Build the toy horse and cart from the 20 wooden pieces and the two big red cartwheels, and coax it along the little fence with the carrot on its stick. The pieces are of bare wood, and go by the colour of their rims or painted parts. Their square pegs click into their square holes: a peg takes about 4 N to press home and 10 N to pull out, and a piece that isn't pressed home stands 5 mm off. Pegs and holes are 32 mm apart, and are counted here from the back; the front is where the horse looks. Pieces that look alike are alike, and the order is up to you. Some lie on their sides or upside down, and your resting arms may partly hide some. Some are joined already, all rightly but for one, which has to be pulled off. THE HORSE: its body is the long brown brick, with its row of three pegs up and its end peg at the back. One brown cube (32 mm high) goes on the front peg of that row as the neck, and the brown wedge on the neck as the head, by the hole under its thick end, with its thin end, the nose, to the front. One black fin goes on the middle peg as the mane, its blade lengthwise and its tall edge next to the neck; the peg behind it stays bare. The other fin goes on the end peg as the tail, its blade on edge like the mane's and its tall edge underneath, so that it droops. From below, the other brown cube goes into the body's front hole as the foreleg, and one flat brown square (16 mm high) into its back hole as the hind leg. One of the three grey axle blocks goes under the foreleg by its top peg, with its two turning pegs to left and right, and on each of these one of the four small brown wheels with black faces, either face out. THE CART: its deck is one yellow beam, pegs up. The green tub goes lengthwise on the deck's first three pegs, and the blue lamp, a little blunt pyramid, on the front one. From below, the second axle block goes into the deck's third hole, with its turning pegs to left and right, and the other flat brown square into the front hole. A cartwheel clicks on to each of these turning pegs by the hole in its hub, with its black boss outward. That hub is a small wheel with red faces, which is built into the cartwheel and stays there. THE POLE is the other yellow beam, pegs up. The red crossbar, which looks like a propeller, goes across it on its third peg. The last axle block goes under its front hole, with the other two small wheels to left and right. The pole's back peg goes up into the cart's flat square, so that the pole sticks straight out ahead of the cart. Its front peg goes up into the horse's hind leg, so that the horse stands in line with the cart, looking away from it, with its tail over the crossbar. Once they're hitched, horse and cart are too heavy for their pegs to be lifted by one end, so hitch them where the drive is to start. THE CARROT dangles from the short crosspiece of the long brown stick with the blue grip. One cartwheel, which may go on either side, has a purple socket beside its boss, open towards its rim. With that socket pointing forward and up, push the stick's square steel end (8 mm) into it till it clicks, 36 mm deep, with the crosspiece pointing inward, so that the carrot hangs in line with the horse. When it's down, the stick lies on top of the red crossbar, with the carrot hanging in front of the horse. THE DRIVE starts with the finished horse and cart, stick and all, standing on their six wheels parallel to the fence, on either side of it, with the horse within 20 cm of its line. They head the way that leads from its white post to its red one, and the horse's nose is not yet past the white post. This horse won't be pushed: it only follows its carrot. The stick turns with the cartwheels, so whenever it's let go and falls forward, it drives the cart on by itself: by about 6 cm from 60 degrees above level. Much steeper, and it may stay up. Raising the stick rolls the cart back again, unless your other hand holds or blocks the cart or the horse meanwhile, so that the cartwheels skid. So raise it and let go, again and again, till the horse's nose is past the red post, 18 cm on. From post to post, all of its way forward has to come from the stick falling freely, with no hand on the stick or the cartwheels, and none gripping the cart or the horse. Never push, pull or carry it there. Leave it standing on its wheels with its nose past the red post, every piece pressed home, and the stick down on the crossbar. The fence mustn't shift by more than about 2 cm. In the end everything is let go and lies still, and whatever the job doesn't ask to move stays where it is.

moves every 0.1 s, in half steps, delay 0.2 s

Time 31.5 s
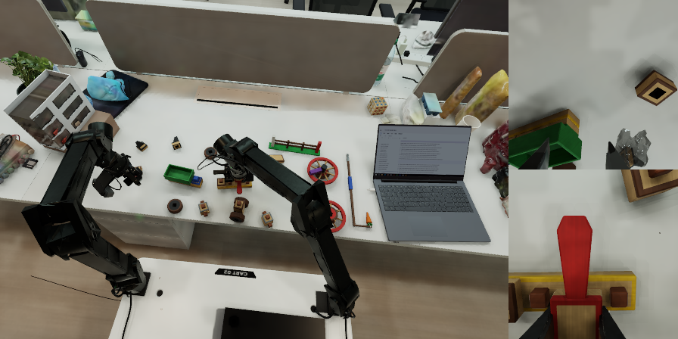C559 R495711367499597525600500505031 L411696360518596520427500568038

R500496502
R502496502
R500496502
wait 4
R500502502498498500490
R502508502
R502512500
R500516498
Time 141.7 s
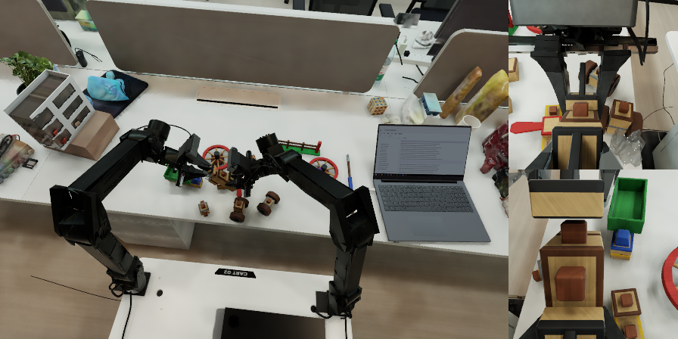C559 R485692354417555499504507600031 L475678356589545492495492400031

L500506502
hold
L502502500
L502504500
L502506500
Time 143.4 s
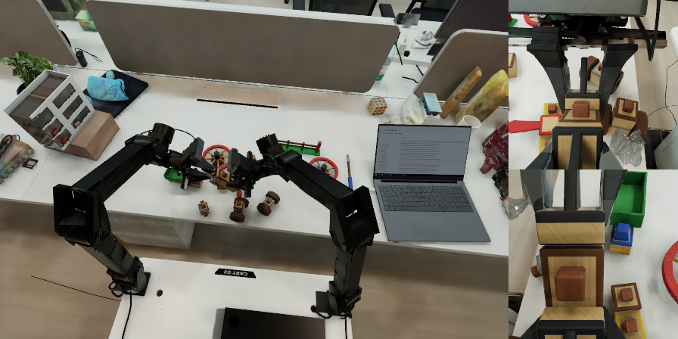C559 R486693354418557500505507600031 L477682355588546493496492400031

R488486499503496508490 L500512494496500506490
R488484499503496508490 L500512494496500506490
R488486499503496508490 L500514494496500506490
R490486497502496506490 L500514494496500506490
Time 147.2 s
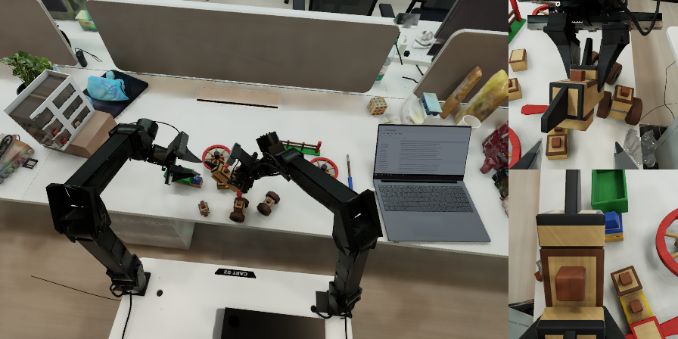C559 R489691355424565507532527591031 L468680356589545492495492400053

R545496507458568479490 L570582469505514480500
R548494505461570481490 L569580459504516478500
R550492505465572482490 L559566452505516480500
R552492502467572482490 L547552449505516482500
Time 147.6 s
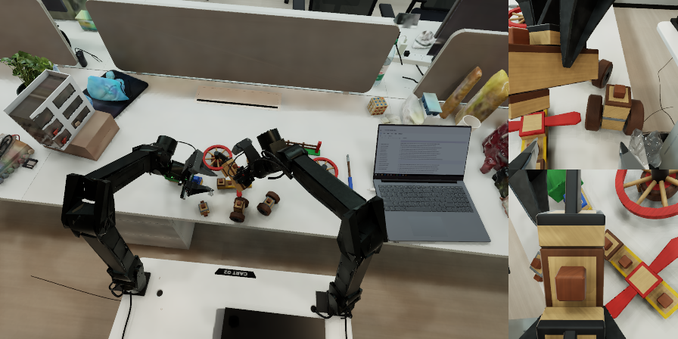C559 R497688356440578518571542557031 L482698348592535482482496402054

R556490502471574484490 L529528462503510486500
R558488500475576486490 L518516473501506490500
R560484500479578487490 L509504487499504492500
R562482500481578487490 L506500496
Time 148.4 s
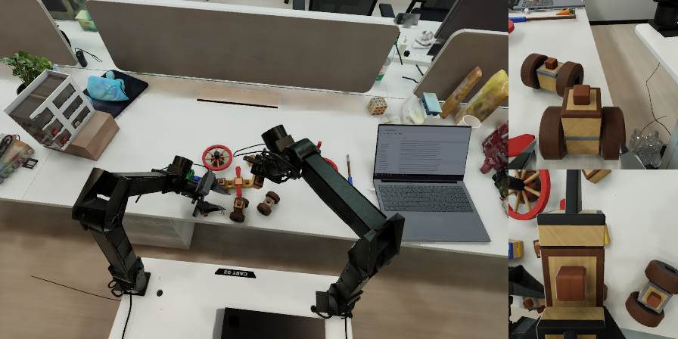C559 R515680355473590533588537471031 L487705341593527476476499403054

R572474493499574490490
R566476493501568492490
R552484494503550492490
R540490497503534492490
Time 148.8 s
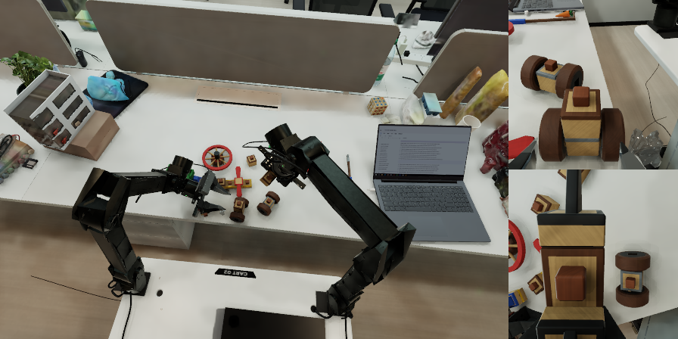C559 R525675353491592539568534435031 L487704341593527476475499403054

R526496500503518492490
R520498503503510492490
R516500505503506492490
R516500505501506492490
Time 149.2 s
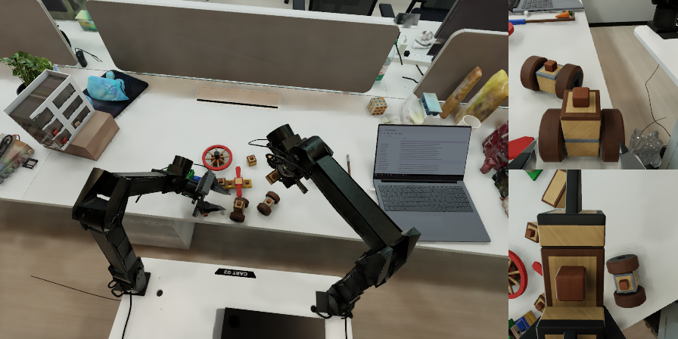C559 R528673352496591540559535427031 L487704341593526476475499403054

R514502505501504492490
R510502503502504494490
R508504501
R504504500
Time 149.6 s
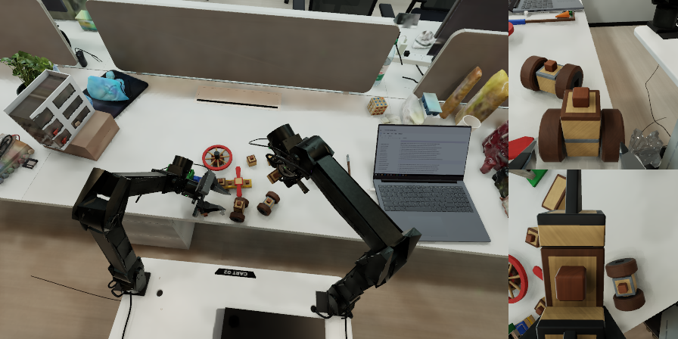C559 R530673353499591542559534427031 L487704341593526476475499403054

hold
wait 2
L512504497
L524508494
L534510494
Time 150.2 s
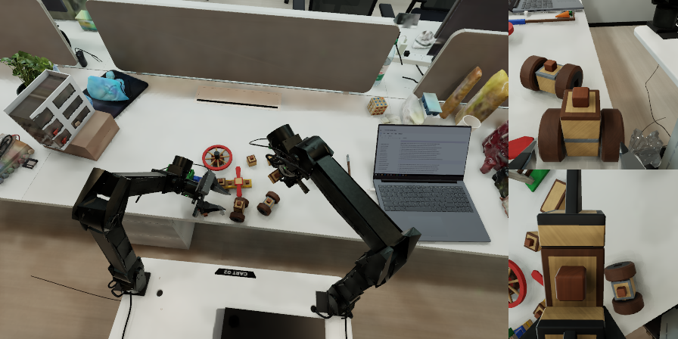C559 R530673353500591542558534426031 L488704340593526476475499403054

L536512498
L532512502502496504500
L524510504502494504500
L514510505502494504500
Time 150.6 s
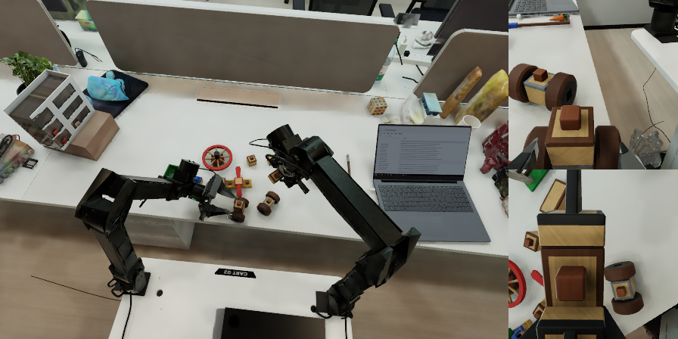C559 R530673353500591542558534426031 L494706338593525474474499404054

L509508507
L503506508
L501506508
L500506506500498504460
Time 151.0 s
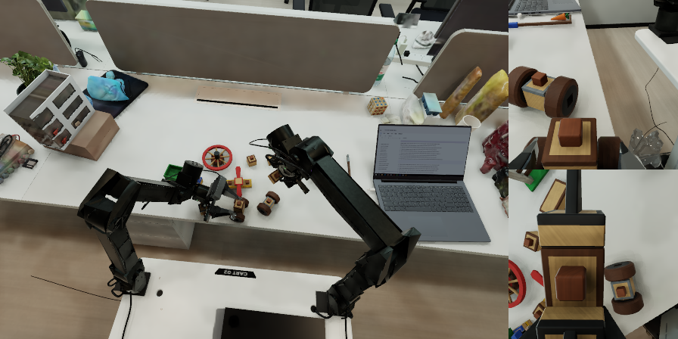C559 R530673353500591542558534426031 L496706338593526475475499403054

L499506508502498504460
L498504506502498502461
L498504504500498502470
L500504504500498502471
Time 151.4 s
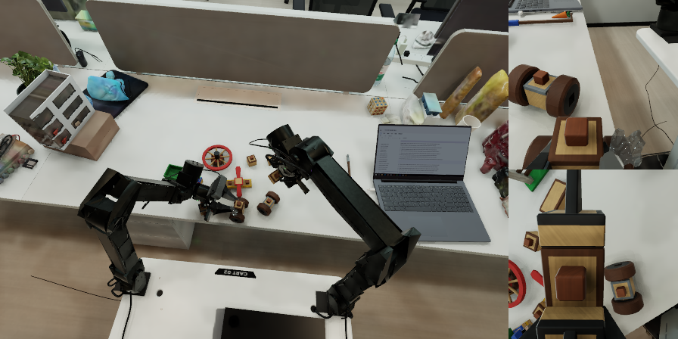C559 R530673353500591542558534426031 L496706338593526476475498403031

L500504502500498502471
L498504504
L498504504
L500504502
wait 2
R490500497498506502490 L500472500
R477500494496512506490 L500440500
R447500484493530513490 L502430502506498500490
R424500473489544519490 L506436498510498497490
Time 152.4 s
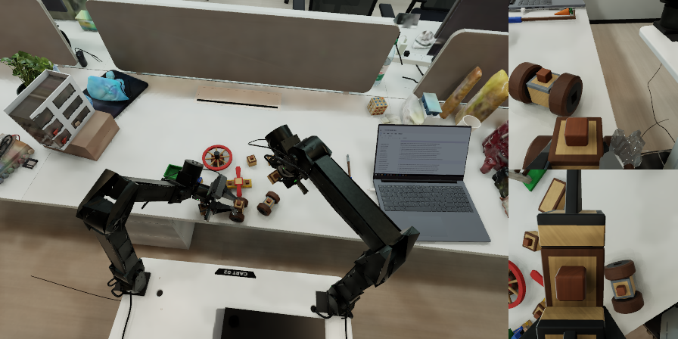C559 R527673352500592540553534422031 L496702340593530480479500402031

R415504462489554519490 L513462507520484503490
R421504455489558517490 L517474517530474504490
R445504464493546513490 L514466529538464497490
R468502474495534508490 L510452535539460491490
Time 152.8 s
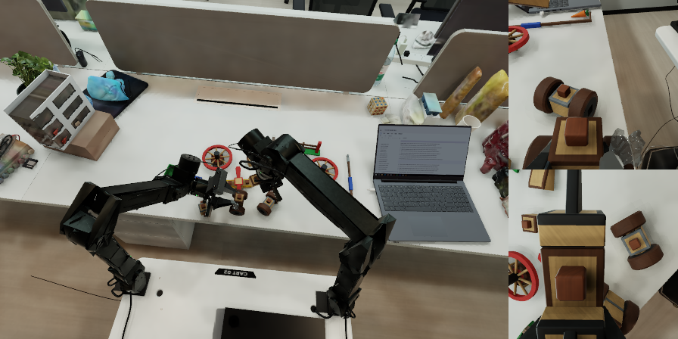C559 R512674346502594535528533410031 L497698342593537494489510401031

R491498491498520504490 L508446530531468488490
R500498496500508500490 L505448518521478487490
R504498500 L504456504511490489490
L508458495507500491490
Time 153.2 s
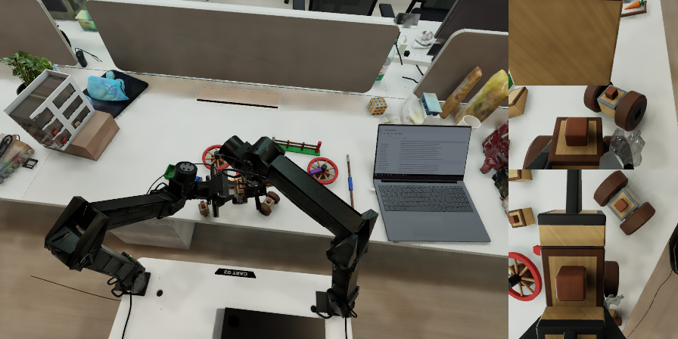C559 R507675343503595532514532406031 L497693348591534523513529405031

L509464489504506494490
L511470485502508494490
L513474483504508494490
L513476485504508494490
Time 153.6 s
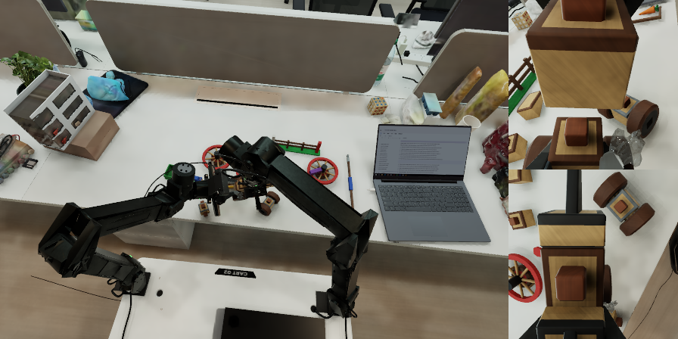C559 R508674343503595532514532406031 L497689348591533525515530406031

L509478489504506494490
L507480491502506494490
L507478491504506494490
L507478491504506494490
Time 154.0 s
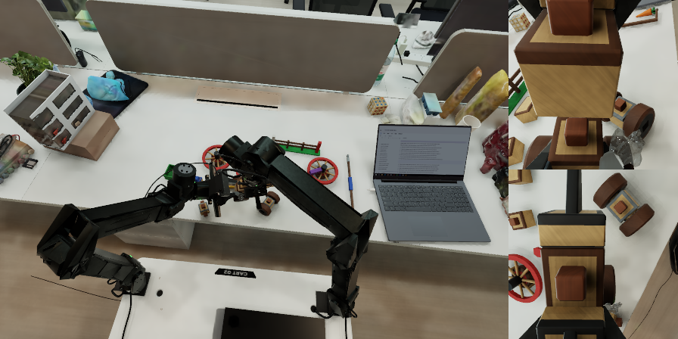C559 R508674343504595532514532406031 L498689347591533525515530406031

L507478491504506494490
L508484493502506496490
L506488496
L502494496
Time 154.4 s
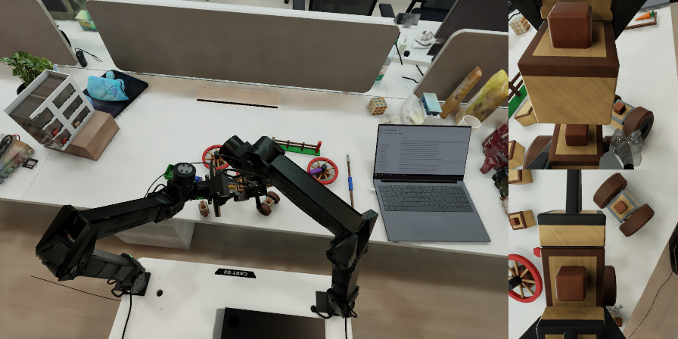C559 R508674343504595532514532406031 L499687346592531524514531406031

hold
hold
hold
hold
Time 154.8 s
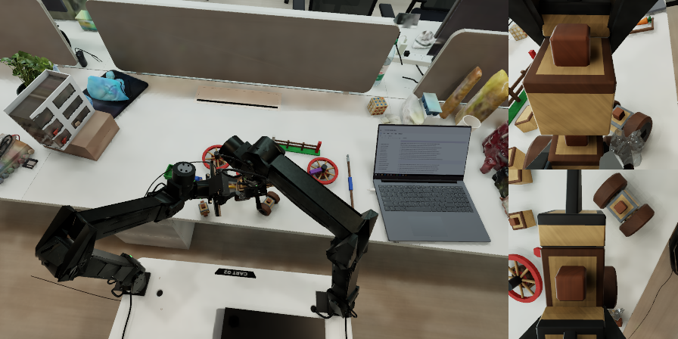C559 R508674343504595532514532406031 L499686346592530523513531406031

L502496498
L504490494
L502488496
L500490500
L500494502
L500496502
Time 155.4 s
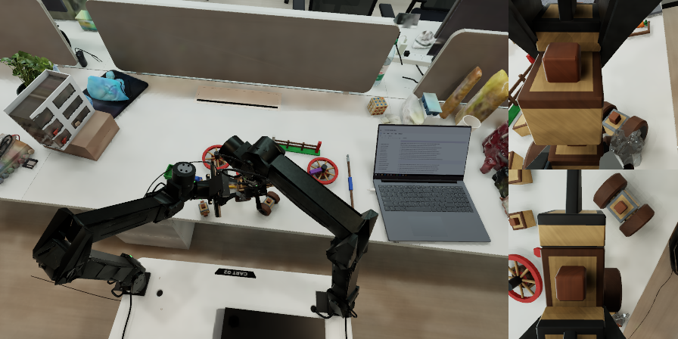C559 R508674343504595532514532406031 L499684344593530522512531406031

L498496504
L498498506
L498498506
L498498506
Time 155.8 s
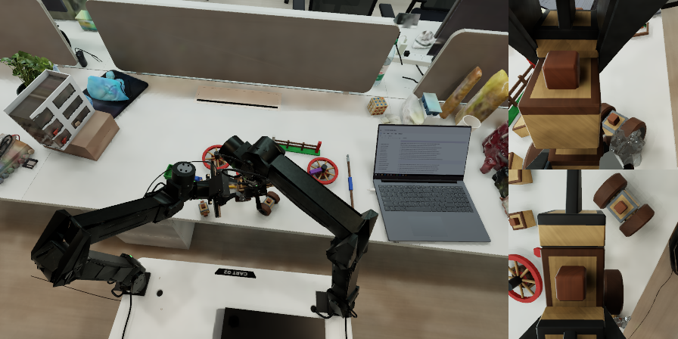C559 R508674343504595532514532406031 L500684344593530522512531406031

L498498506
L498498504
L500498502
L500496500
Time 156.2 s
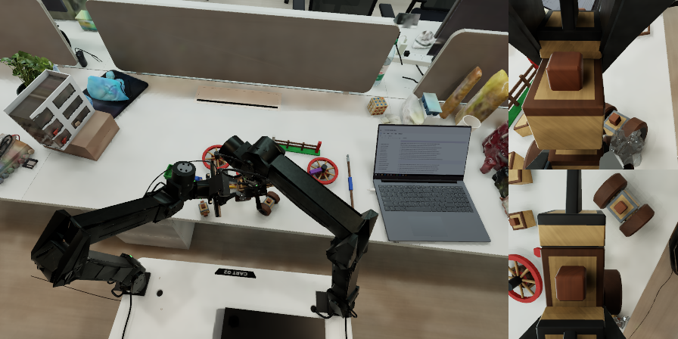C559 R508674343504595532514532406031 L499684344593531522512531406031

L500496500
L502494498
L504494498
L506494496
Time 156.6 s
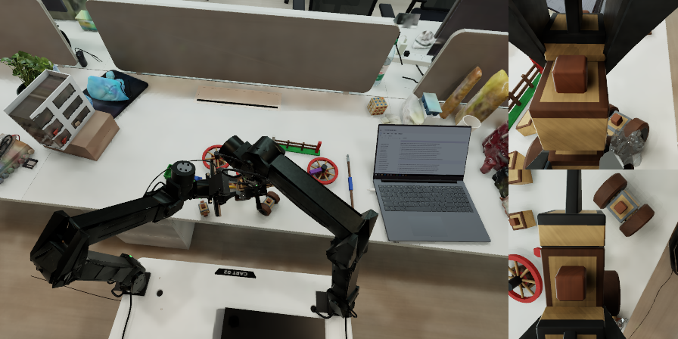C559 R508674343504595532514532406031 L499683345592531523513531406031

L500494496
L496492496
R498502500 L500488496
R500506500 L504486494
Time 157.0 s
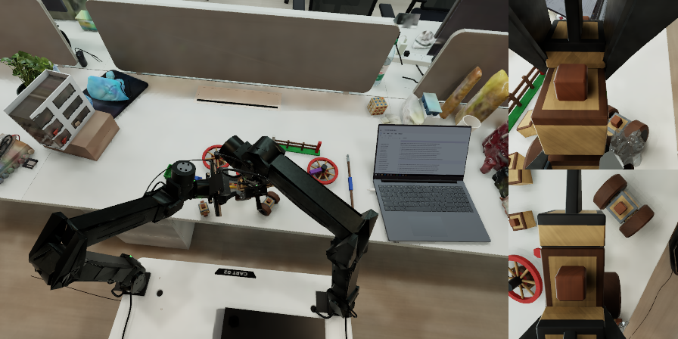C559 R508674343503595532514532406031 L499682344592531523513531406031

R504510500498502498490 L504488494
R504512500496502496490 L506486494502504496490
R504510500 L506484496504506494490
R504508500 L506484496504506494490
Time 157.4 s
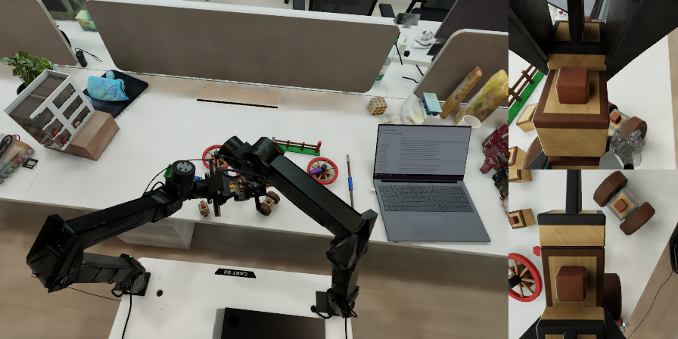C559 R507675343503595532514531406031 L499682344591533524514530406031

R506506498 L508482495504506494490
R506506498 L508482493504506494490
R506508498 L508484493504506494490
R506508498 L508484495504506496490
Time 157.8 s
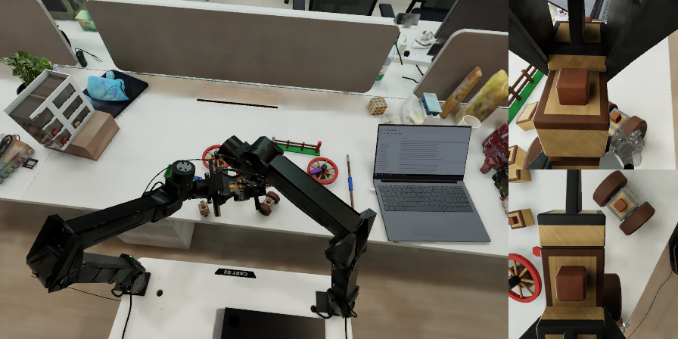C559 R507675343504595532514531406031 L499682344591533524514529405031

R504506500 L506486496504504496490
R504504500 L504488498504504496490
R502504500 L504488498504504498490
R500504500 L502494498
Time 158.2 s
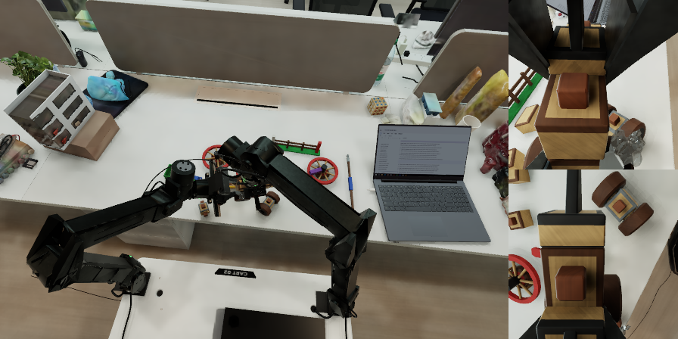C559 R508675343504595531513531406031 L499681344592532522513530405031

R500504500 L502494498
R500504500 L502494500
R500504500 L502496498
R500506500 L502496498
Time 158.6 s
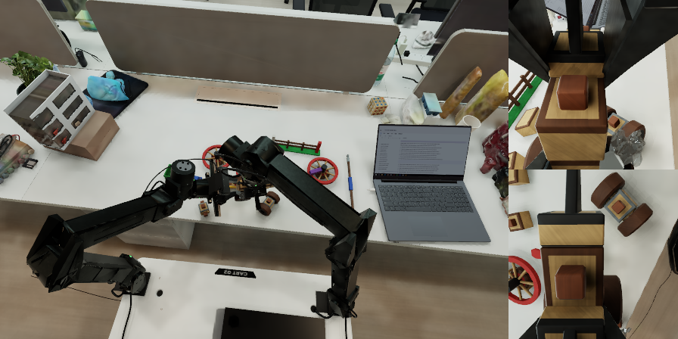C559 R508675343504595531513531406031 L499681344592532522513530405031

R500506500 L502496500
R500506500 L502496500
R500508500 L500496500
R502508500 L500496500
R502510500 L502494500
R502510500 L502494500
R502508500 L502494500
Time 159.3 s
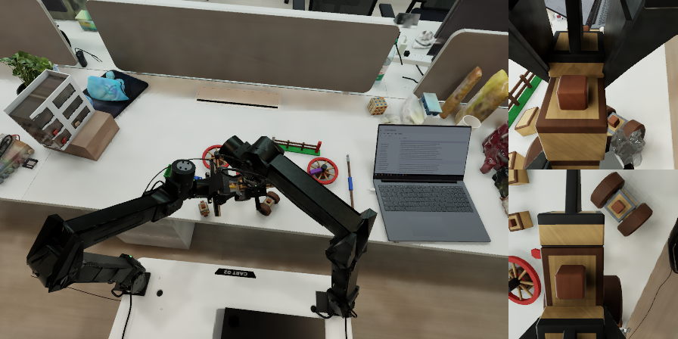C559 R508675343504595531513531406031 L499681344592532522512530405031

R502508500 L502494500
R502508500 L502494500
R502508500 L502494500
R502508500 L500494500
R502508500 L500494500
R502508500 L502496500
R502508500 L500496500
R502508500 L500496500
R500500500500498498490 L500500500
R498490500502498500490 L500502502
R498494498 L498506502500500498514
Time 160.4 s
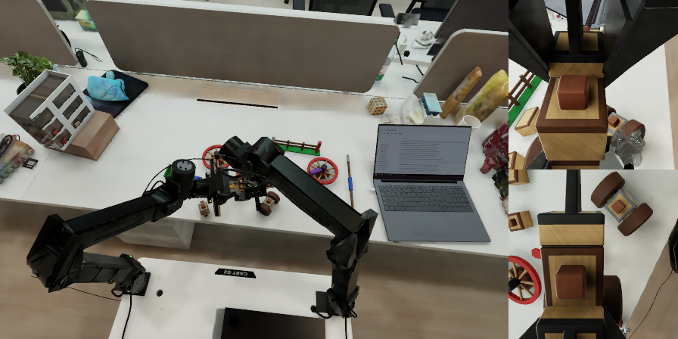C559 R508675343503595532512531406031 L500681344592532522512531406031

L498510500498498502512
R496504496 L496518500496496504509
R492494499 L481566515485482519500
R492492499 L479580519482480523500
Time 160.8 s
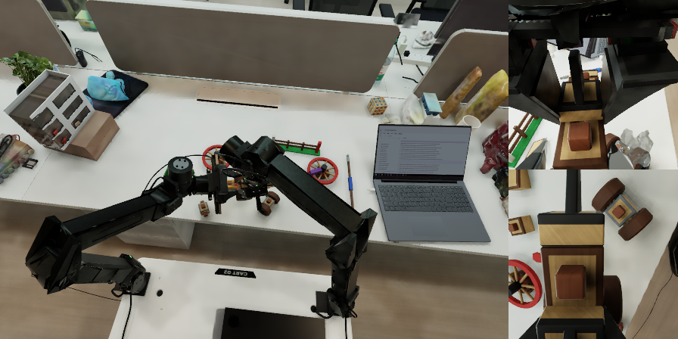C559 R509675343506595532512531406031 L502671342597519517509538408042

R492492499 L481568517483484521500
R504492504500502506490 L471560512487488517500
R515490507501506508490 L461556509491492511500
R547490517497518514490 L462542507494496506500
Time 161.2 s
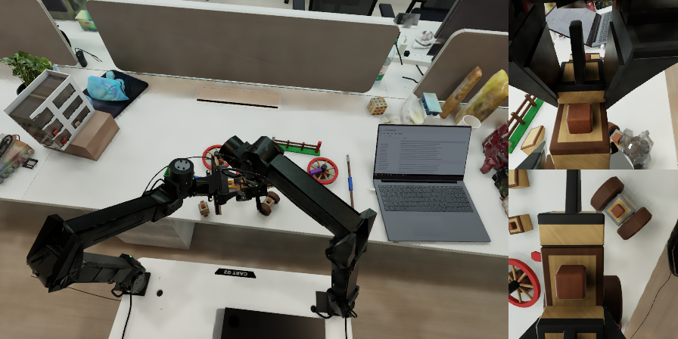C559 R508675343504595531513530406031 L500679343594527521511532406042

R570490523495526518490 L470528504
R594496528494536526490 L484516501
R606504525492542531490 L494512498
R608518521492546535490 L498508498
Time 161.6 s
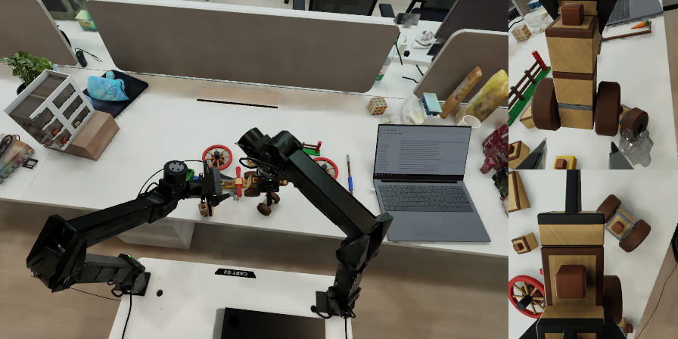C559 R522674347499596527495527404031 L494684345593529522513531406042

R605530515492546535490 L498510498
R597546505494544534490 L498510498
R592556502496544534490 L498510498
R582564494496542534490 L498510498
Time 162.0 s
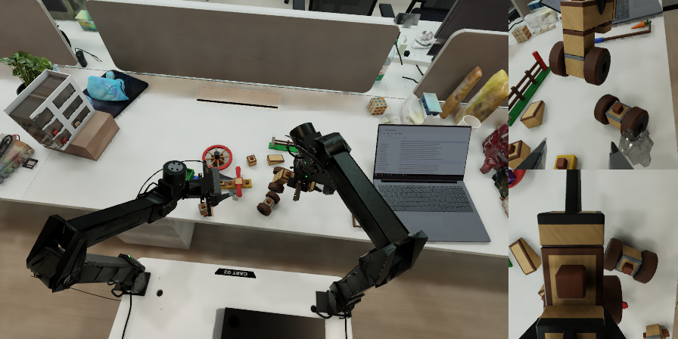C559 R548682348487596523456515411031 L494684345593529522513531406042

R573570489498540534490 L498508498
R557564484500532528490 L498506500
R543554485502526524490
R522544492503516518490
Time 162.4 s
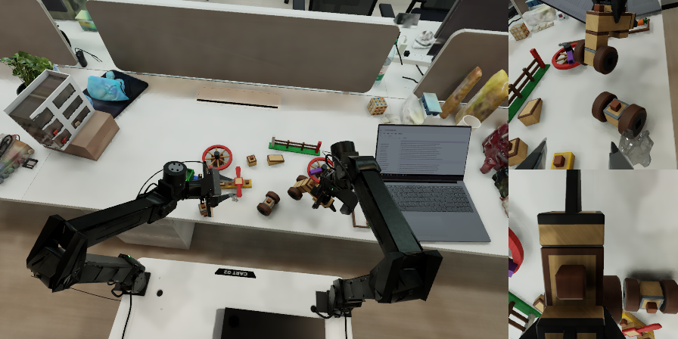C559 R563697343478594524434503425031 L494685345593530522512530405042

R510540497503510514490
R500532504505504510490
R496526506505502508490
R495514508504502506490
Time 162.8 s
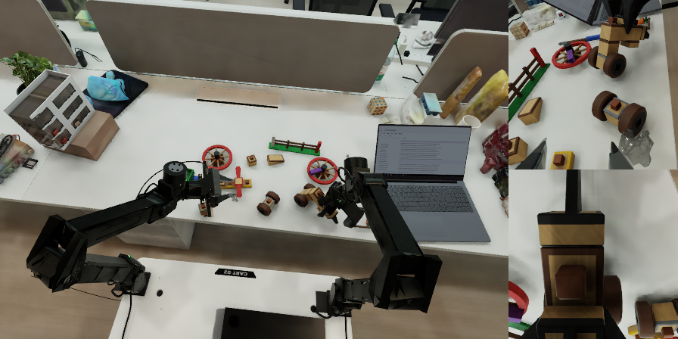C559 R566705342474593526429500430031 L494685345593530522513530406042

R492504507
R496502502
hold
hold
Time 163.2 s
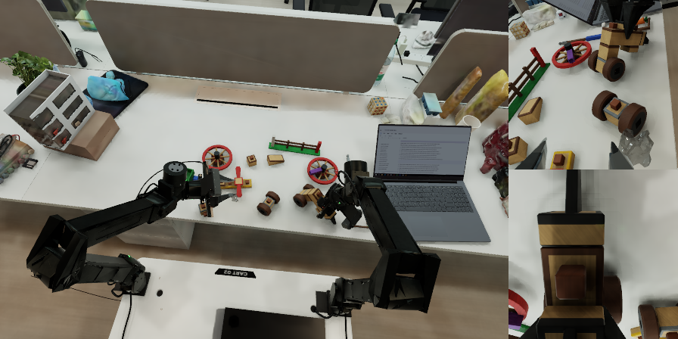C559 R565705342473592527429500430031 L494685345593530522513530406042

hold
hold
hold
hold
hold
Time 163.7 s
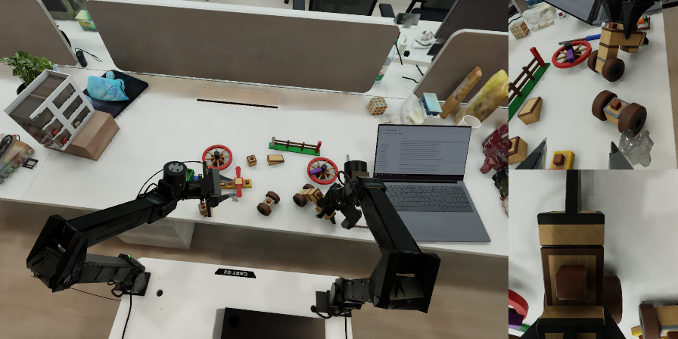C559 R565706343473592528428500430031 L494685345593530522513530406042

hold
hold
R500500500498500500514
R500502500498498500514
R500502500500500500512
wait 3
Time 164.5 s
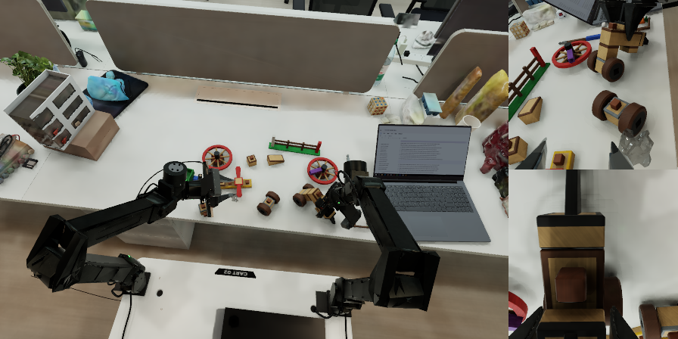C559 R565706343472592527428499430044 L493685345593530522513530406042

hold
R504486494 L497500512502498506500
R507472491 L492500525503496510500
R517442483 L478500554504494522533
R522420474 L463504577504492534533
R520430473 L438516585501494548519
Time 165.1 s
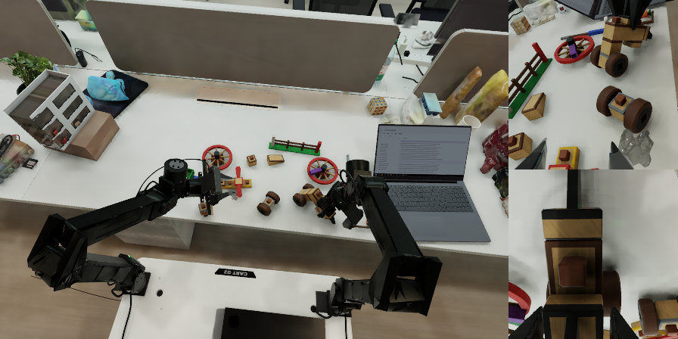C559 R567700342473592528428500431044 L492685350590536524513532406055

R514450473 L416528584496498556500
R505478484 L396542563486506559500
R499492492 L387552544480512558500
L381560516470520552500
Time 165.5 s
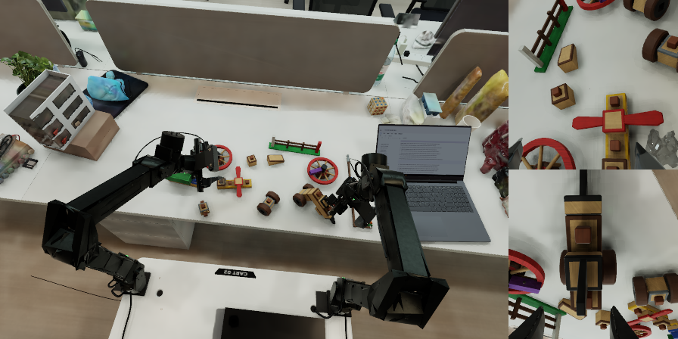C559 R570689338473592528428499431044 L475689370570567526503533406074

L380560502465526545500
L393556483462528533500
L406550472463528523500
L438532472473522512500
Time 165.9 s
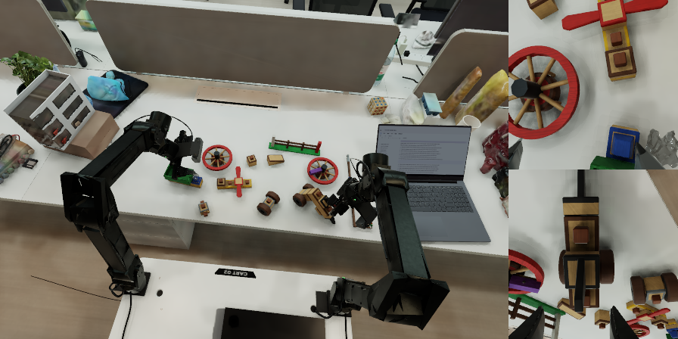C559 R570689338472592528428499431044 L452700373551586502485511402074

L462520477480516505500
L487504485490510501500
L497498488494504500500
L501496492
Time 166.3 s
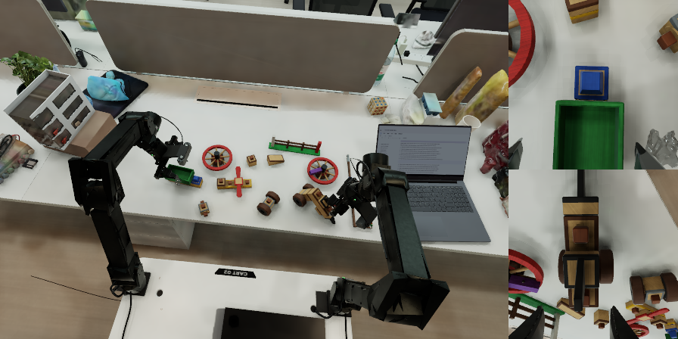C559 R570689338472592528428499431044 L445705371547587489477500403074

L503496492
L503496492
L503496492
L502496494
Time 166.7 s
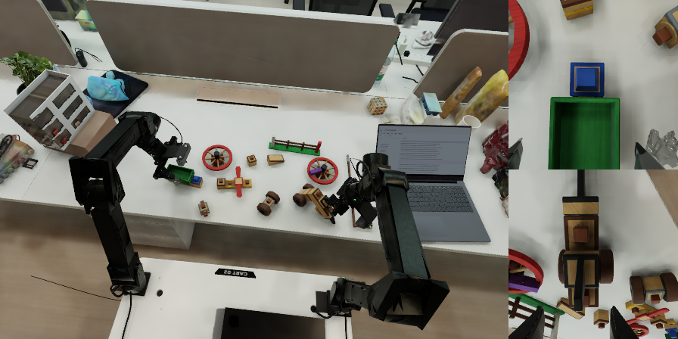C559 R570689338472592528428499430044 L445705371547588488476500403074

L502496498
L502496498
hold
hold
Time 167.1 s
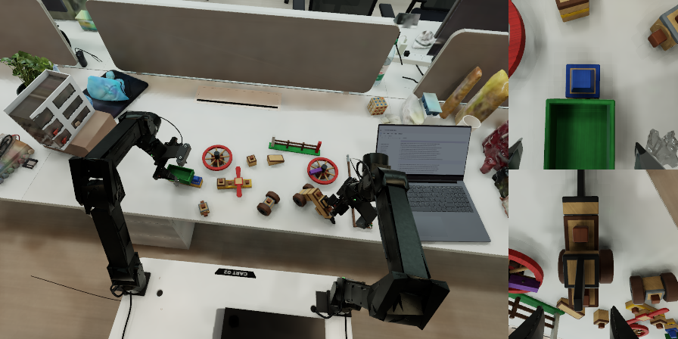C559 R570689338472592528428499430044 L445704370547587487476499403074

hold
L510510497
L516520497
L522530498
L522534498
L518530501
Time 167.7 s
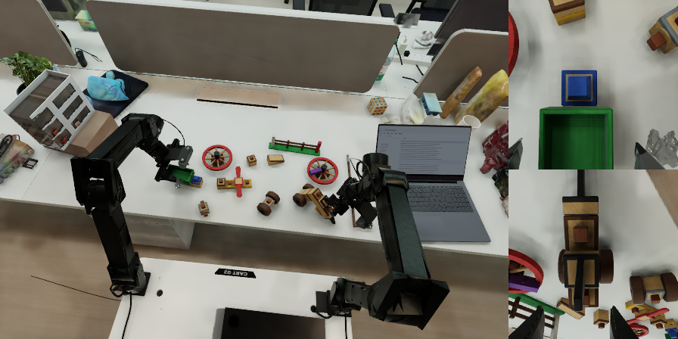C559 R570689338472592528428499430044 L448707369547587487475499403074

L514522503
L508514503
L506510502
L502506502
